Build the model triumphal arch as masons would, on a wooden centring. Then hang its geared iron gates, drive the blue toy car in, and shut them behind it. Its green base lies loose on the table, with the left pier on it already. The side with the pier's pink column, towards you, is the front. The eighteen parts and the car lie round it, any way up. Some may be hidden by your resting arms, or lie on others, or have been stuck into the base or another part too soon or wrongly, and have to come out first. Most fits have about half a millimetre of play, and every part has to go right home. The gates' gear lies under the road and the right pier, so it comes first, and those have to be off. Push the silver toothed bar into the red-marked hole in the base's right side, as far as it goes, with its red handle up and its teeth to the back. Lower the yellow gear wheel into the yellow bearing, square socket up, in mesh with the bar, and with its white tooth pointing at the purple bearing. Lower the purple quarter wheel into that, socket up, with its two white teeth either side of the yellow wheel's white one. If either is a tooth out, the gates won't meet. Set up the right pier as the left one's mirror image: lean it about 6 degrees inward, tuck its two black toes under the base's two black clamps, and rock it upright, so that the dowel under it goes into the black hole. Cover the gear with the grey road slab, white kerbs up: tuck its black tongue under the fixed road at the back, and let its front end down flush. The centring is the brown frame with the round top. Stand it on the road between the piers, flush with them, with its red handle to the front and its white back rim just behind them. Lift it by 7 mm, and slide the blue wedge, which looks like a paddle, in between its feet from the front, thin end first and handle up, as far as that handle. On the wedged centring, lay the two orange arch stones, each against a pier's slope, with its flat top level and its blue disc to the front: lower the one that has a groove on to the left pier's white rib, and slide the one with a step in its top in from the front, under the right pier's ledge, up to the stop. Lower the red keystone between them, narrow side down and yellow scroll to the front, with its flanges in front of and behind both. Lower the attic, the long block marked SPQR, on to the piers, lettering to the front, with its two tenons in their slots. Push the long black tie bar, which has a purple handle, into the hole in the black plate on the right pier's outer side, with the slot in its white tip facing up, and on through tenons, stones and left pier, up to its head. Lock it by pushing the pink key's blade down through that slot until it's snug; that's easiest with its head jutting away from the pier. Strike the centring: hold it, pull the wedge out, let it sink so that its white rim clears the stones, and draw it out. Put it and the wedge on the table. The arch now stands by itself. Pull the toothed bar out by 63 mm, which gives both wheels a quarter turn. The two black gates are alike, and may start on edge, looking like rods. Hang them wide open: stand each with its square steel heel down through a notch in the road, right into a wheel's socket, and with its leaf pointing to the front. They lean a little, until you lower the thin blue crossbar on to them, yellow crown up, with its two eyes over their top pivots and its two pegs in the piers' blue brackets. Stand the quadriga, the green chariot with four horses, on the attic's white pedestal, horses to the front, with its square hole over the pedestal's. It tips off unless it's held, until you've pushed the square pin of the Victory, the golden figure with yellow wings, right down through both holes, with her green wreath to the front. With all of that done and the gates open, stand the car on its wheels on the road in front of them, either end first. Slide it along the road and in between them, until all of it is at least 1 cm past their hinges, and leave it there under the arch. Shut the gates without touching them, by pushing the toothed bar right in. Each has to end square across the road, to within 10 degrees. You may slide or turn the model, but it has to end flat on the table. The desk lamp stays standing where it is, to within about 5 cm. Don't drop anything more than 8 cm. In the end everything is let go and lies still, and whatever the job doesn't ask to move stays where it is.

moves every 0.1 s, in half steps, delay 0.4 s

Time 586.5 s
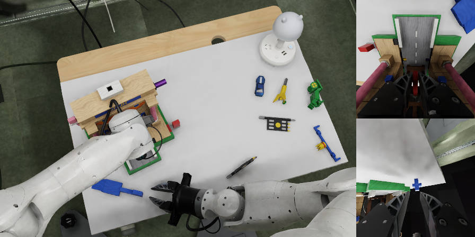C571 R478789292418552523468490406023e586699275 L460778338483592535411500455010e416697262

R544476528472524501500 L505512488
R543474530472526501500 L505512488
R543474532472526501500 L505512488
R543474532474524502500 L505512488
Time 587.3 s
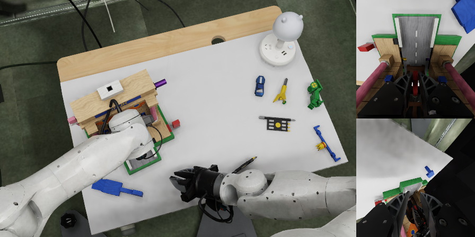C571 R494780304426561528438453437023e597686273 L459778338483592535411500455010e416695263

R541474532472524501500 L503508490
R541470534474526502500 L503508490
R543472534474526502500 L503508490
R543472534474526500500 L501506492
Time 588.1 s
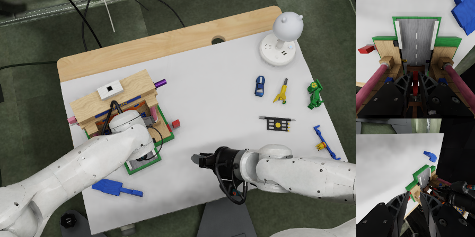C571 R510770315434571526425435489023e604673270 L460779337483593534411500455010e416695263

R543472538474526500500
R543472538474526500500
R543472538476526502500
R543472536476526502500
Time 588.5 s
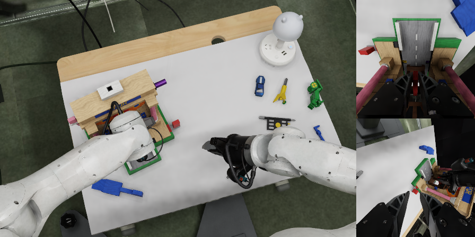C571 R517765320438575521426434516023e606667269 L460779337483593534410500455010e416695264

R543472534474526502500
R541470536474526502500
R541472538474526502500
R541470538474526502500
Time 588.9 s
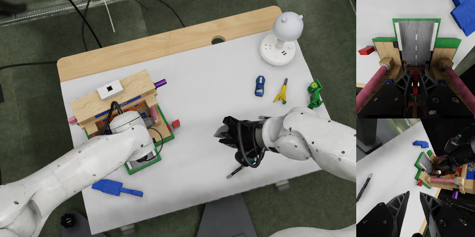C571 R526760327441579516434441546023e607663268 L460779336483593533411500455010e416695264

R539470536474526502500
R537470536474526502500
R537472536474526502500
R535472537476526502500 Le499490508
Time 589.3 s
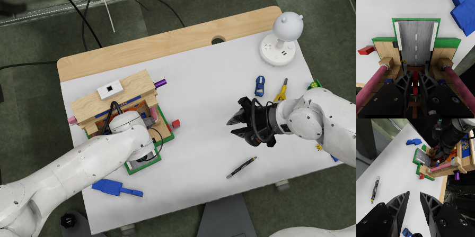C571 R534756332442581511444451567023e607662268 L460779337483593533411500455010e416694264

R535472537476526504500 Le499490508
R535472535474526504500e491522513
R533474533476524502500e489524515
R524488518478520502500
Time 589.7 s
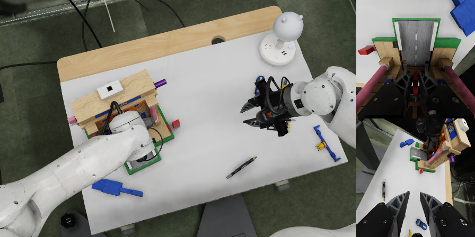C571 R543750339443582504461469587023e606663270 L460779336483593533411500455010e416694264

R519492514482514502500
R509488515492508503500
R507490513494508501500
R509490511492508501500
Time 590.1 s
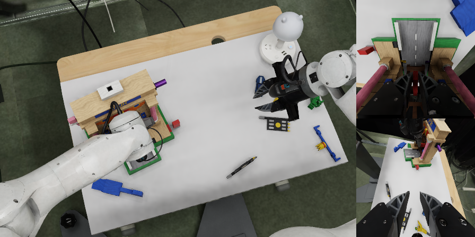C571 R549745344443582499475484596023e605665272 L460779336483593533411500455010e415693265

R509488513492508501500
R507490513494506501500
R505490511496506502500
R505490511494506501500
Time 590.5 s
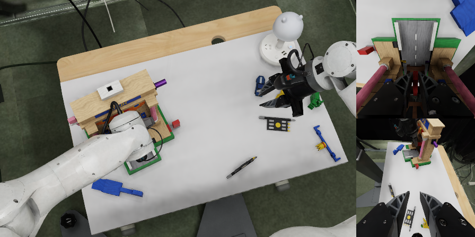C571 R552744346442581496482492598023e604667274 L460779336483593533411500455010e415693265

R507490509494506501500
R503492510496506502500
R501494506
R498496504
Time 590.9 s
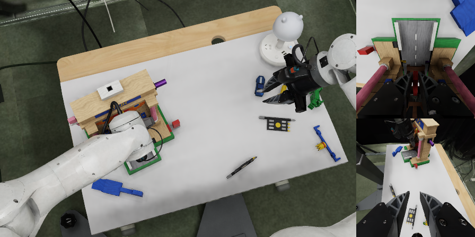C571 R554743347441581494487497599023e603668276 L460779336483593533411500455010e415693265

R498496502
R500496502
R500496502
R500496502
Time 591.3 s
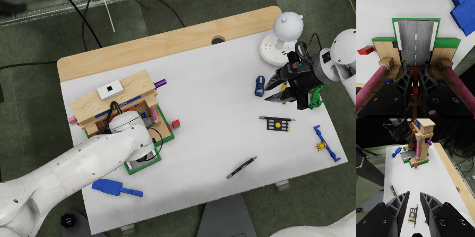C571 R555742348441580494490500600023e602669277 L460779336483593533411500455010e415693265

R500496502
R500496502
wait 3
L505502494
L507504489
L510504481
L510502475
L513502467
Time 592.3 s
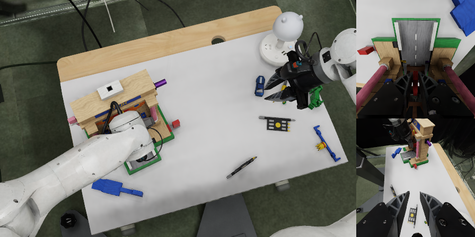C571 R555742349441580494490500600023e602669277 L460779336483593534411500455010e415693264

L518502460
L520502456
L522502454
L520500456
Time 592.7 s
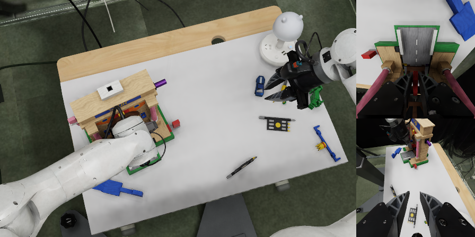C571 R555742349441580494490500600023e602669277 L462779333483593534411500455010e415694264

L520500456
L520486458e493488505
L522472458e491480511
L533462467502510500491
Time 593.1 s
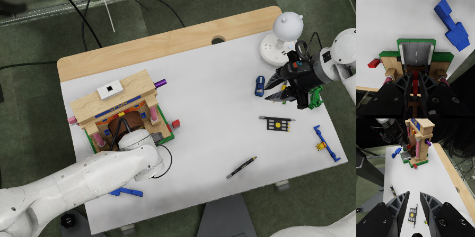C571 R555742349441580494490500600023e602669277 L466779325483593534411500455010e414695262

L547464468500516500491
L541476474500512500491
L546480476500516500491e514480525
L553480471500520500491e521474532
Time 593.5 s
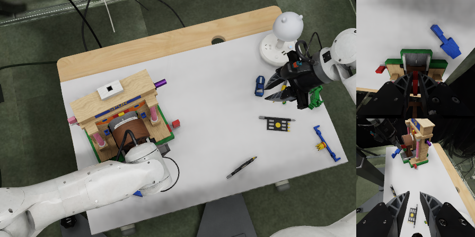C571 R555742349441580494490500600023e602669277 L471775316484593534410500456010e413694263

L563476470502524500491
L538486480500514500491
L540498478500514500491
L551504473500518502491e536482527
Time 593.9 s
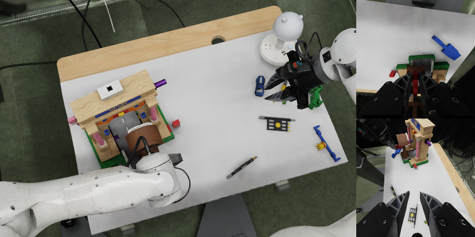C571 R555742349441580494490500600023e602669277 L481770310487593535406500466010e415692266

L568506464500524500491e545480532
L538500483502516502491
L534512481500514502491
L547524474500516502491
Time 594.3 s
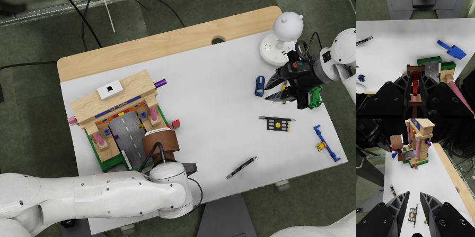C571 R555742349441580494490500600023e602669277 L491768305492593537403501477010e420690269

L557530467500520500491e549498515
L536520477500514500491e535488515
L521520490502510502491
L521526490500508502491
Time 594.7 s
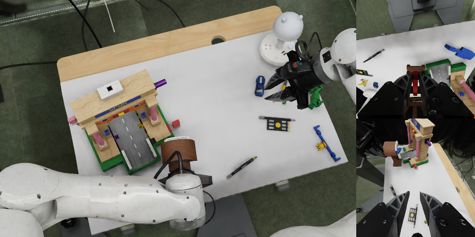C571 R555742349441580494490500600023e602669277 L501770301496592538401500490010e427688273

L524528484498508500491
L517522490500506500491
L507522495e518496506
L502522496e515492507
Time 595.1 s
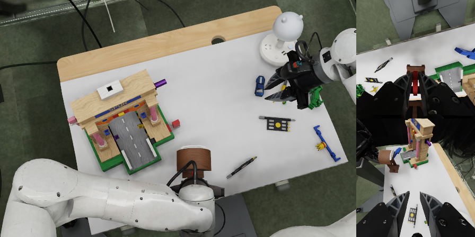C571 R555742349441580494490500600023e602669277 L509775296501592538400500501010e434688275

L498518504
L498516502
L498516498
L500516498
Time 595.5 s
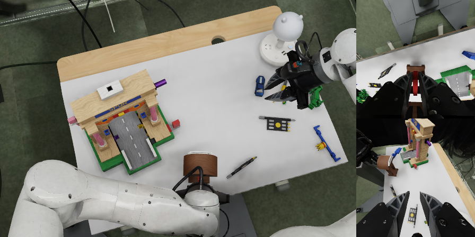C571 R555742349441580494490500600023e602669277 L512779294502592538400501503010e438689275

L500516500
L500510500
L500504498
hold
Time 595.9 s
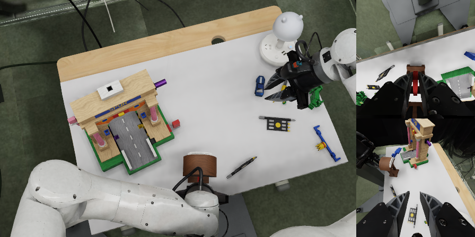C571 R555742349441580494490500600023e602669277 L512782295502592538400501503010e439690275

hold
hold
L498508500
L498512500
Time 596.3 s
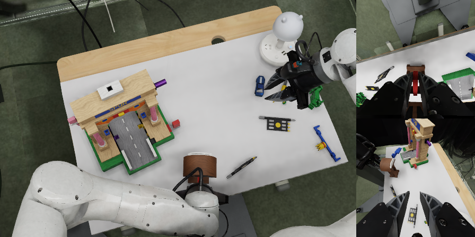C571 R555742349441580494490500600023e602669277 L512783294502592538400501503010e439690275

L498516500
L498512500
L498510500
L500510500
L500506498500502500514
L500502498500502498513
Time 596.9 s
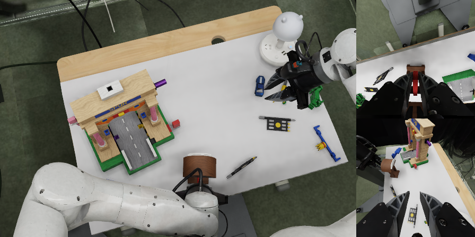C571 R555742349441580494490500600023e602669277 L512785295502592538400501503010e440691274

L500500498500500500510
L496502500
hold
hold
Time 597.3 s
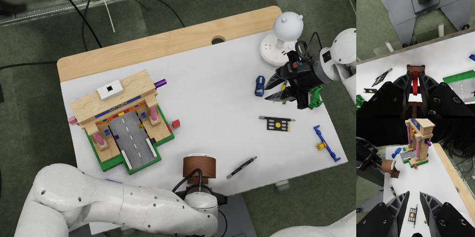C571 R555742349441580494490500600023e602669277 L512787295502592538400501504016e440692274

hold
hold
hold
hold
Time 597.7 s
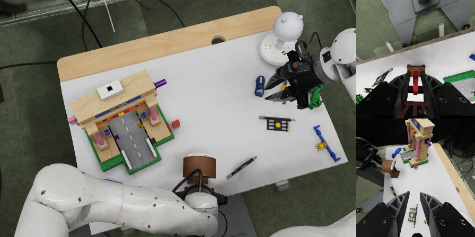C571 R555742349441580494490500600023e602669277 L512787295502592539400501504021e440692274

R474518500502494496505 L499486494
R450534497503490490505 L499470488
R430542495503488490511 L495458485498498496500
R430540497503488492509 L489454487498496496500
R430540495503488490505 L483454488498494496500
R450526497503492494500 L491468493
R448524497502490496508 L478482500497490494500
R446534499503490490508 L461488504493482489500e454482500
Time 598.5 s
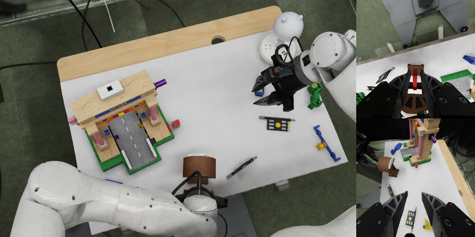C571 R547748348447584493485499599033e599672279 L511781292502593538400501502021e437690275

R428542495503488490505 L453488508493480487500e442480495
R446526497502492496500 L469490509499488494500
R448526497503492494506 L470492503497488494500
R446534501503490490506 L464488503493482489500
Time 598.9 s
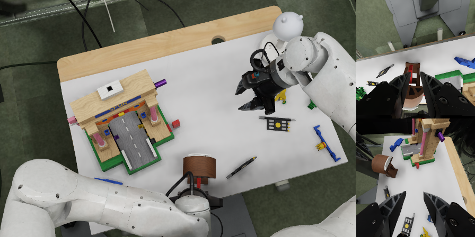C571 R536756348454588491478499597043e595676284 L506776290504594534400507494021e430687275

R428540497503486492500 L451488507493478487500
R448524499503492494500 L471490507497488492500
R448524497503492494500 L469492505497488492500
R444534499503490492500 L463488505495482489500
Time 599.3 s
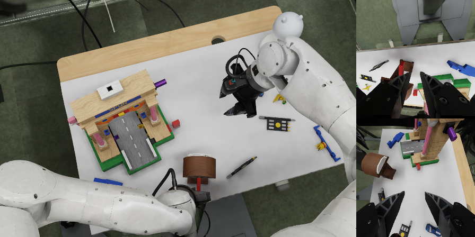C571 R528761347459591490472498596047e590680287 L499775290506595532402511484021e423685273

R428540495503488490500 L451488507493478489500
R448524499503492494500 L471490505497488492500
R446524499503492494500 L469492505497488492500
R446536501505490490500 L461490504493482489500
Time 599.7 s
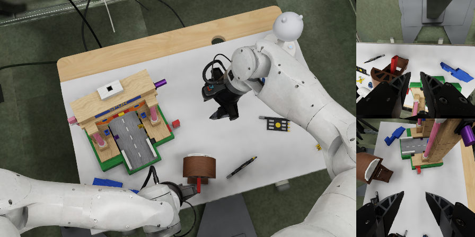C571 R518767347465593489466499594049e582684292 L492773291509595529405517473021e413684269

R428542493503488492500 L451488507493478487500
R450524495502492496500 L473490506497488492500
R462532496502496498500 L462490502495484489500
R466552497502496496500 L445486505491474485500
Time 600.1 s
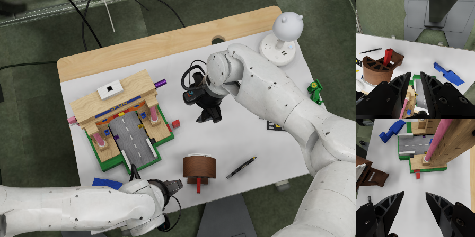C571 R508774347472595489460499592049e573687296 L484772292512596526410522461021e404683263

R473542491e460526496 L453490508493480491500
R481516490e480516496 L457488506495482489500
R492504495 L443486505492474483500
R498504496 L453492506495480489500
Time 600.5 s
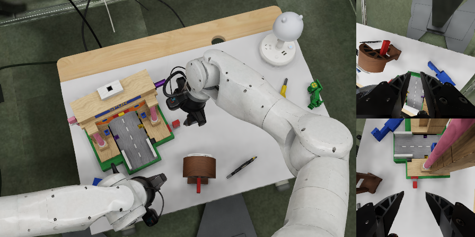C571 R500781347476596489456499590049e565690298 L476770292516596524419526448021e395681256

L457490508495482489500
R498502498 L445486507491474485500
L451490509495480491500
R498502498 L453490510495482489500
